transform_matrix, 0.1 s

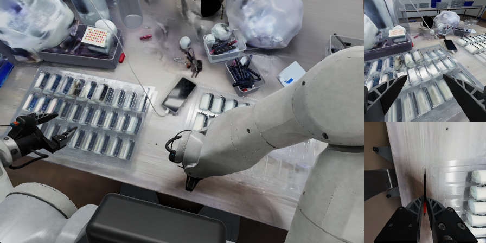R 216 -36 79, -1 -1 -100, 99 -11 -1, 5. L 249 413 153, 75 -28 -60, -35 -94 0, 80. Camera 89 -17 815, 36 9 -93, 24 -97 0
right matrix: 0.105 0.994 -0.007 0.216 0.994 -0.105 -0.008 -0.036 -0.009 -0.006 -1.000 0.079; gripper: 0.005
left matrix: 0.557 -0.354 0.751 0.249 -0.214 -0.935 -0.282 0.413 0.802 -0.004 -0.597 0.153; gripper: 0.080

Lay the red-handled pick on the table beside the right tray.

right matrix: 0.114 0.994 0.001 0.220 0.994 -0.114 -0.003 -0.043 -0.003 0.001 -1.000 0.085; gripper: 0.000
